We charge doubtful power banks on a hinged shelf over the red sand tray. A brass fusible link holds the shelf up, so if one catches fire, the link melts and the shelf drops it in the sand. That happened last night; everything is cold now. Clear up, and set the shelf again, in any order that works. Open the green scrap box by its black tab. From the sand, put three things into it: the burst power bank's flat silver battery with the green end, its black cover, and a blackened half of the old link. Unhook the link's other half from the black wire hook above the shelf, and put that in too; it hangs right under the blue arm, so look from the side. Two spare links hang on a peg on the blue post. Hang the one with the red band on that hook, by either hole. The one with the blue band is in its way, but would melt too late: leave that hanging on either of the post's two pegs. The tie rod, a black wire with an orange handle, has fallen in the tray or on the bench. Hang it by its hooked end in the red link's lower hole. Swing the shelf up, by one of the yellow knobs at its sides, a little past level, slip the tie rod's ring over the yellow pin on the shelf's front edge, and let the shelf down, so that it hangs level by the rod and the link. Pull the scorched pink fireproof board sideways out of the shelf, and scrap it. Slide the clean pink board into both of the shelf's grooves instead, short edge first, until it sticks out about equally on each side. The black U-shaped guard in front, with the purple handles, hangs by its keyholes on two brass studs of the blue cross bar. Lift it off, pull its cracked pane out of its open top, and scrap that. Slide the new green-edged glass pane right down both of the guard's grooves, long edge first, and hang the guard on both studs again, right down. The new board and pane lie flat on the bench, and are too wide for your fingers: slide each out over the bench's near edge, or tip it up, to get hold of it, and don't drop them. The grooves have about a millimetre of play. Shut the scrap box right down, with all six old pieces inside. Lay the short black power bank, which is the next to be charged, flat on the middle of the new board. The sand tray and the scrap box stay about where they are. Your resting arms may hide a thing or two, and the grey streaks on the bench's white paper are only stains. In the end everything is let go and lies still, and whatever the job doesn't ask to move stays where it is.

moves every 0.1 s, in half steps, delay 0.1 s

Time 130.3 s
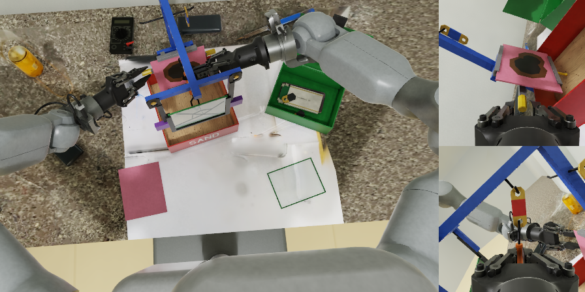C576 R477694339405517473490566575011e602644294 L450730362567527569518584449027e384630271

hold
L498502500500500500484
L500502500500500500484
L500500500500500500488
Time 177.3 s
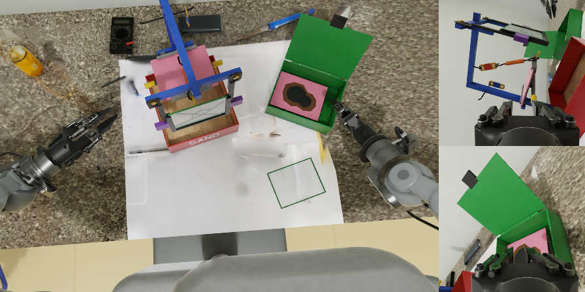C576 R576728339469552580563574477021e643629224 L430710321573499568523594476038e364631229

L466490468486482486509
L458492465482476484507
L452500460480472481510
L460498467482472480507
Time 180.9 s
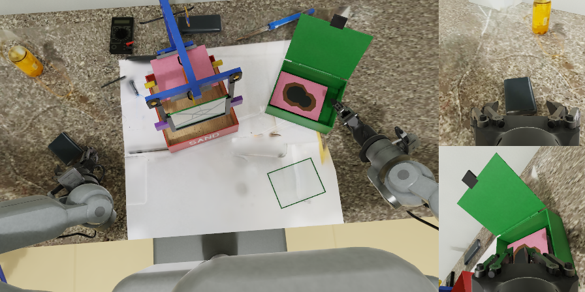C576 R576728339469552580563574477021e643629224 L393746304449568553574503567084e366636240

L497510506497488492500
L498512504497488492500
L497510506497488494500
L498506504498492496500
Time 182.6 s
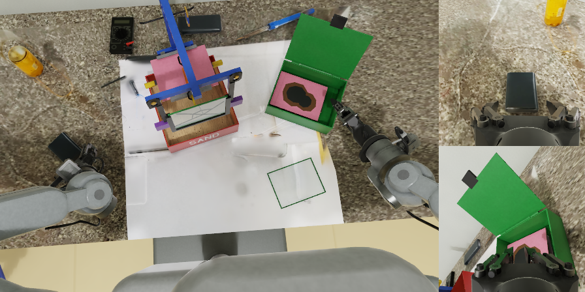C576 R576728339469552580563574477021e643629224 L391751306449573545566500575084e367637242

L480530516500500500494
L480526516500500500492
L482524514498502502495
L487516508
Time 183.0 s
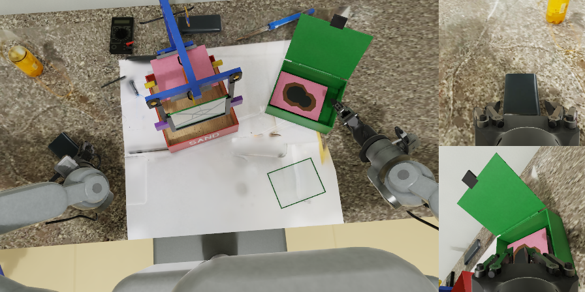C576 R576728339469552580563574477021e643629224 L388755309449573546567500575077e367638244

L494510503
L498506500
Le503494508
L502502500500500500460e503494508
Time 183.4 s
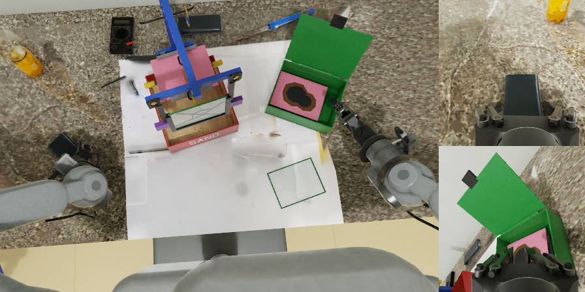C576 R576728339469552580563574477021e643629224 L387757309449573545567501574075e368639245

L500498502500500500460
L498500500500500500460
L500500500500500500460
L500500498500500500460
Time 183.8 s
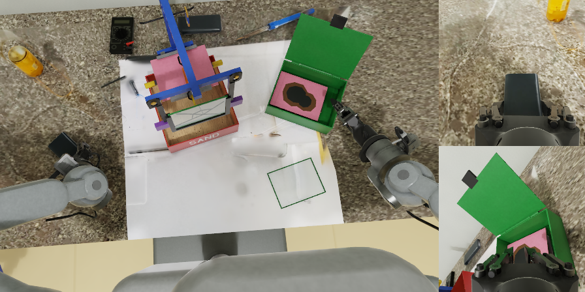C576 R576728339469552580563574477021e643629224 L387757310449573545567501574063e368638245

L498500498500500500460
L498470500
L500440500
L503452504
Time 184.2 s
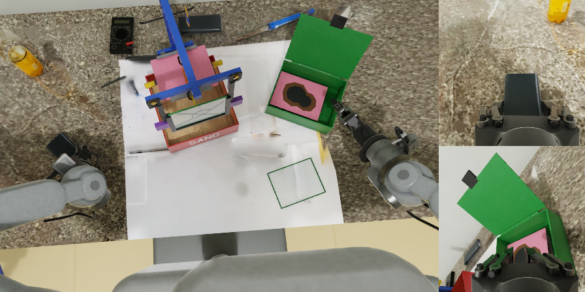C576 R576728339469552580563574477021e643629224 L386752309449573545567501575063e367636244

L506482503
hold
hold
hold
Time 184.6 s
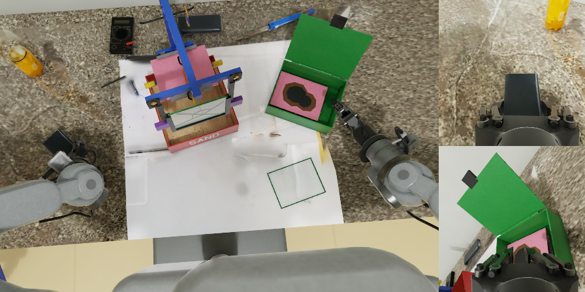C576 R576728339469552580563574477021e643629224 L387750309449573545567500574063e366634241

hold
L522480515500516500490
L545462528502532498490
L556454535502538496490
L557456531502538498490
L556452535502540498490
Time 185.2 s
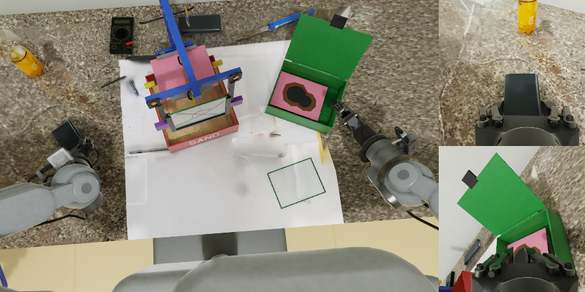C576 R576728339469552580563574477021e643629224 L397742316462573557583500555063e364631235

L556452533502540498490
L554452535502538498490
L556454533502538498490
L554450535502538498490
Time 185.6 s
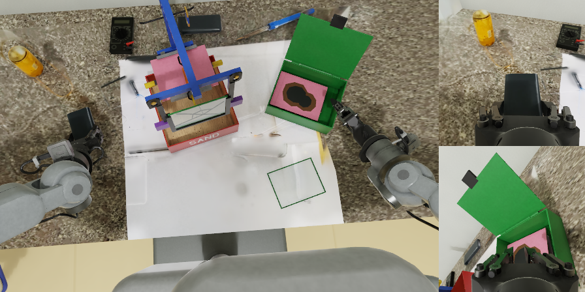C576 R576728339469552580563574477021e643629224 L407734322479573565595499532063e363629229

L554448537502538500490
L555444541504538500490
L557444541504538498490
L555442543502538498490
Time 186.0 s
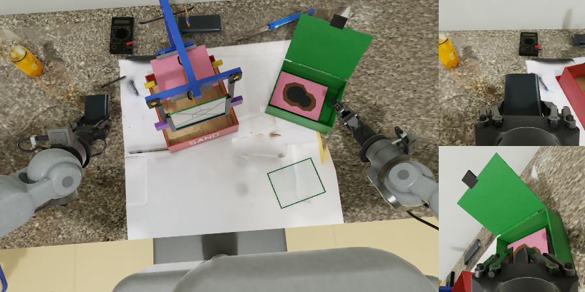C576 R576728339469552580563574477021e643629224 L421723329501573569600498500063e362627225

L553440547502538500490
L555438549504538502490
L557440547504538502490
L555450543502538500490
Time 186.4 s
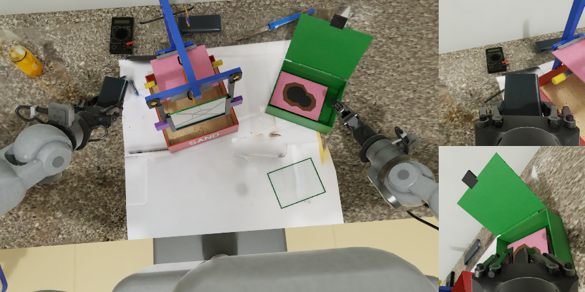C576 R576728339469552580563574477021e643629224 L431714336518572567597499476063e363624227

L553456541502536500490
L531474528502520502490
L535480526502522502490
L549484524500534502490
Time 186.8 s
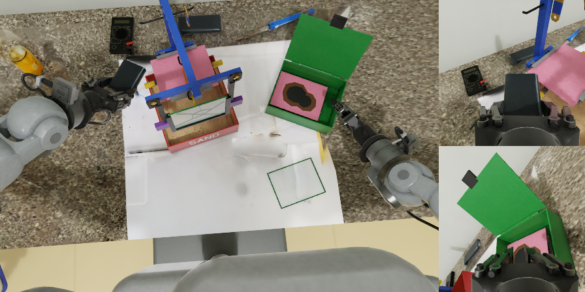C576 R576728339469552580563574477021e643629224 L441707342532572562589499455063e365619234

L559484529502540500490
L555492529502538500490
L557502525500536502490e534466571
L560504523500536502490e539468573
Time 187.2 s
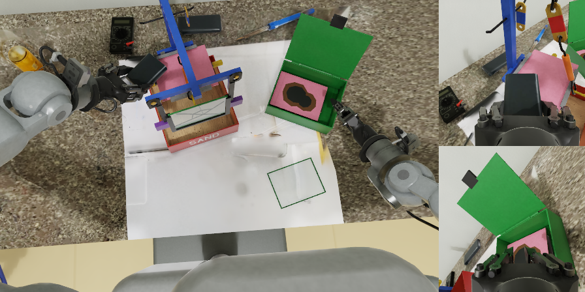C576 R576728339469552580563574476021e643629224 L455705347549572549571500430063e370614247

L558504523502538502490
L556506523500538502490
L556510521500536502490
L554508523502532500490
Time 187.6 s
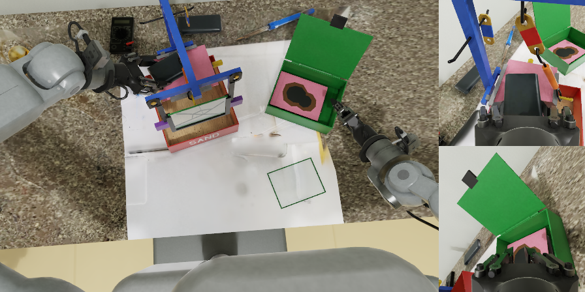C576 R576728339469552580563574476021e643629224 L466706349558573535552500414063e377610259

L536520516500520500490
L525528511500508500490
L512526503
L508516501
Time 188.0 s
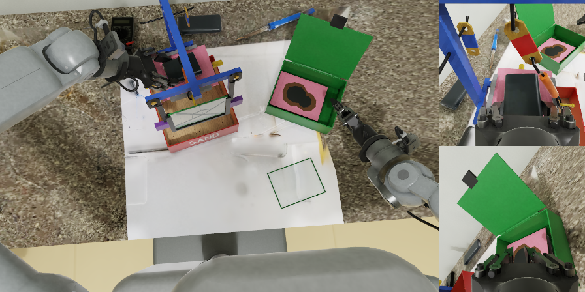C576 R576728339469552580563574476021e643629224 L473710352562573528541501409063e384611268

L502508502
L502508502
L502504502
hold
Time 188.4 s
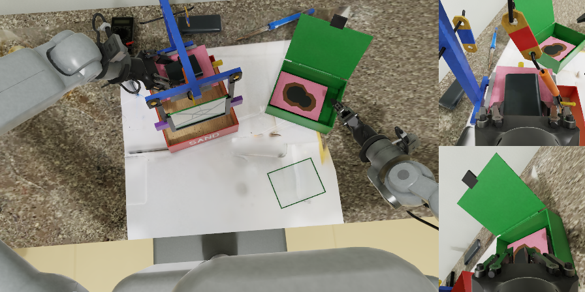C576 R576728339469552580563574476021e643629224 L474712352562573528541501409063e384612269

L502502500500500500514
L502502500500500500511
L502502500500500500510
hold
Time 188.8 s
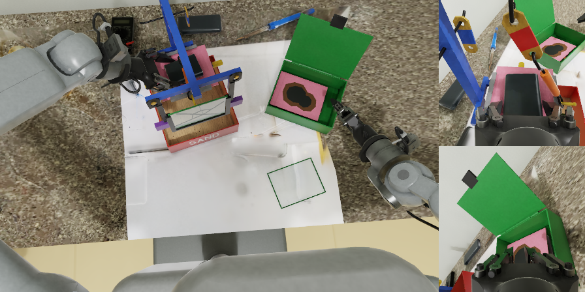C576 R576728339469552580563574476021e643629224 L474712352562573528541501409072e384612269

hold
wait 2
L487484494
L471466486
L461456485
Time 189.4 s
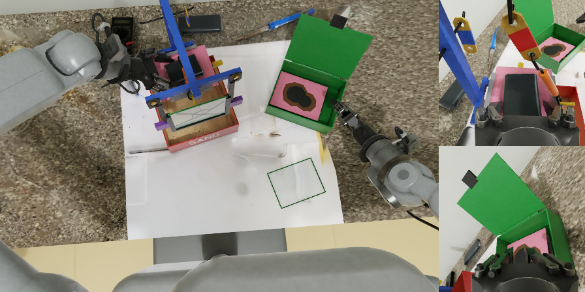C576 R576728339469552580563574476021e643629224 L472710351562573528540501409073e383611268

L464458484
L479476487
L493492495
L499502494
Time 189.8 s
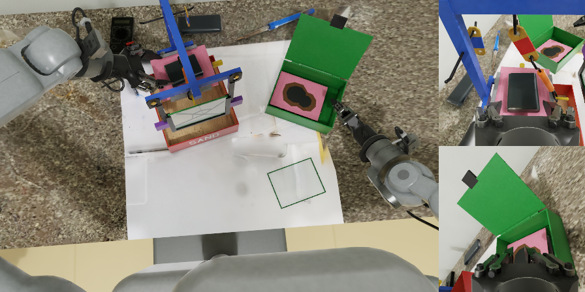C576 R576728339469552580563574476021e643629224 L467704350562573529541501409073e379608262

L498502496
hold
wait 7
R481510478501492494510
R463520455500484486510
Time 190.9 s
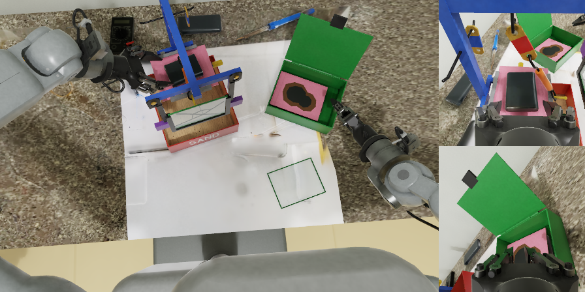C576 R575728339469551580565573479024e643629224 L467704349562573528541501409073e379608261

R455532438496480483507
R471522458497488492500
R471522458497488492509
R464524449498482486509
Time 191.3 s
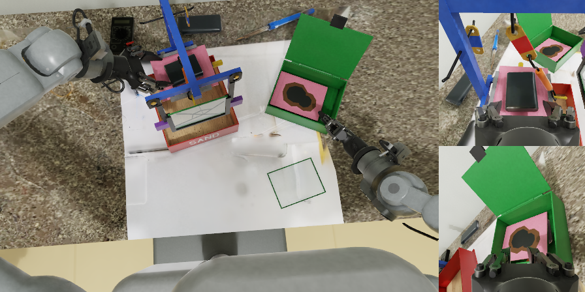C576 R569733331465555576573567485032e643628224 L467704349562573528541501409073e379608261

R453530438498480486506
R467522458497488492500
R465524457497486490509
R460524451498480486510
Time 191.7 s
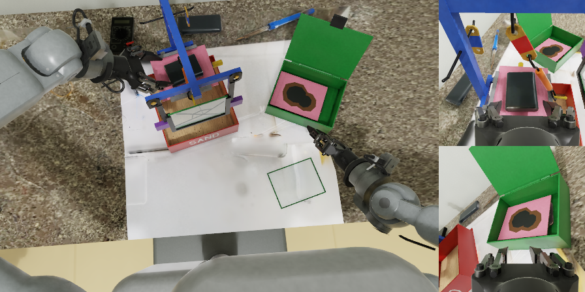C576 R562737321463559571581559494041e643629225 L467704349562573528541501409073e379608261

R454528444496478485507
R454528446496476483511
R450530444498472480509
R465522459497480488506
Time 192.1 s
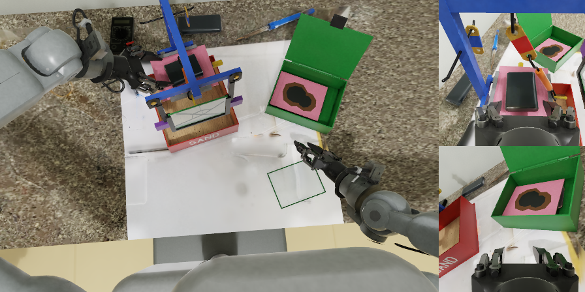C576 R555742312460565565587549505053e642629227 L467704349562573528541501409073e379608261

R466520464495478487510
R468522464498472480509
R464520465501468478515
R466518468499468478510
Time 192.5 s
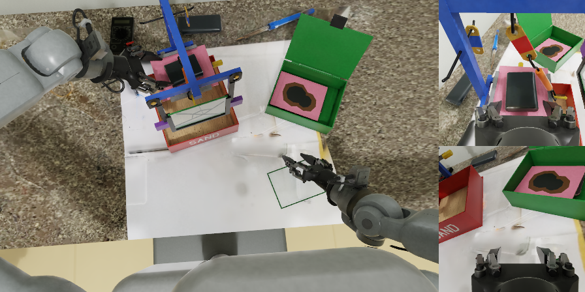C576 R549747304458571557590537521065e642631230 L467704349562573528541501409073e379608261

R471516474499468478515
R470510482501468478510
R481504494501482488506
R481500494499480488500
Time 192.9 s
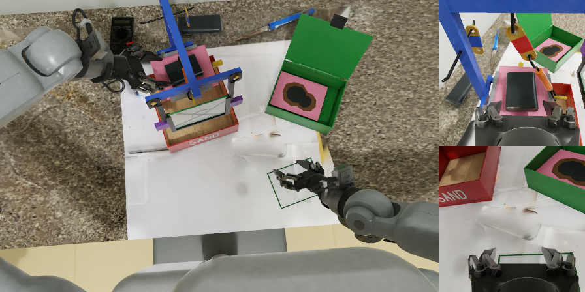C576 R545750299459578547589523539080e642633234 L467704349562573528541501409073e379608261

R487506488498474482500
R486498498501482488500
R486500498501480488500
R489504493500474484500
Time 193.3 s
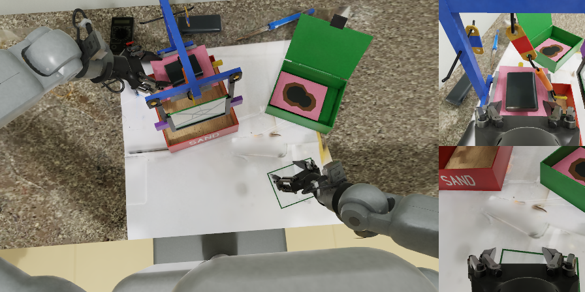C576 R543752296461583540585515551081e641635237 L467704349562573528541501409073e379608261

R488498501501480488500
R490498499501480488500
R493500495500474484500
R490498499499480488500
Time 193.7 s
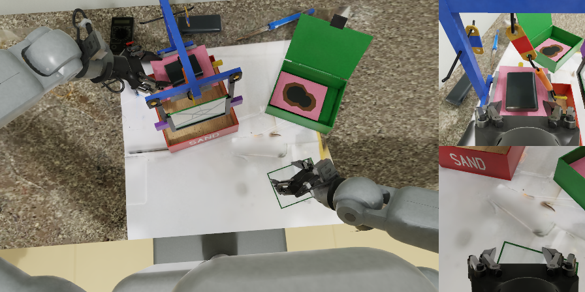C576 R543753294465588533577506564081e640636240 L467704349562573528541501409073e379608261

R488496501499478488500
R491500495500474484500
R488498501501480488500
R490496503500490496500e493496523
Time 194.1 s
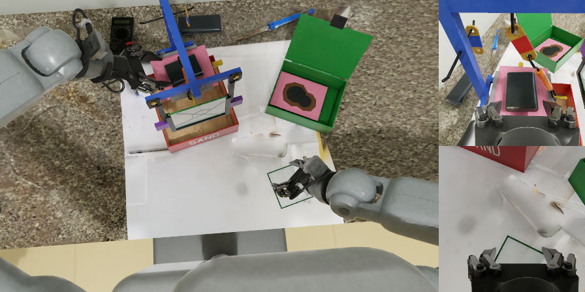C576 R542754293470591527566499575081e639637244 L467704349562573528541501409073e379608261

R494496503e496492514
R498498504
R496498503
hold
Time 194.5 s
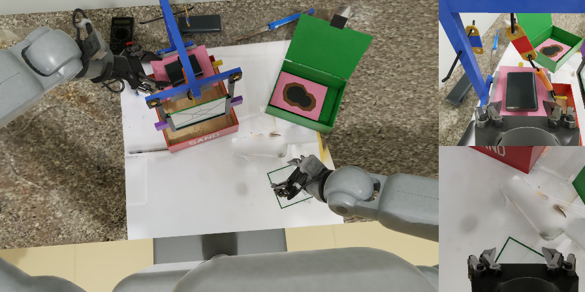C576 R542753293470592527564498577081e639637247 L467704349562573528541501409073e379608261

hold
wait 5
R500512500
R500520500
R502524496
